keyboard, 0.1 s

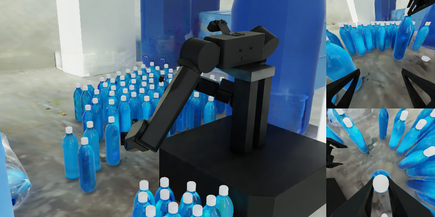R -2 650 1900, -68 74 -1, 0 1 100, 30. L -132 769 1696, 4 20 98, 100 1 -4, 99. Camera 954, 0 34 94, 100 0 0

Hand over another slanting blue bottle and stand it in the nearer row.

R> a8 s8 q2 x30 L> d7 r1 w12 e2
